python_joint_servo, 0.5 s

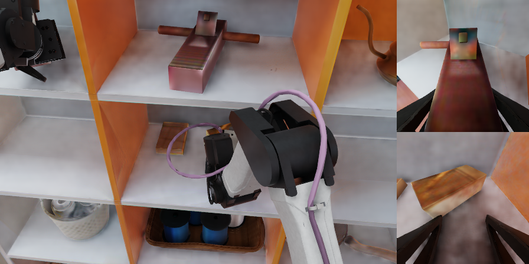R joints 24 134 62 42 31 14, 519 -88 14, 89 -17 -42, -17 -98 4, 73. L joints 4 82 81 -28 -24 -13, 421 319 353, 77 46 -44, 52 -86 1, 62. Camera -132 -48 617, 78 7 -62, 8 -100 0
right.servo_j([0.411, 2.336, 1.088, 0.733, 0.534, 0.240])
right.gripper.move(0.073)
left.servo_j([0.073, 1.423, 1.416, -0.491, -0.423, -0.226])
left.gripper.move(0.062)

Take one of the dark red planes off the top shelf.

right.servo_j([0.353, 2.396, 1.227, 0.726, 0.325, 0.135])
right.gripper.move(0.072)
left.servo_j([0.069, 1.415, 1.413, -0.473, -0.449, -0.221])
left.gripper.move(0.021)
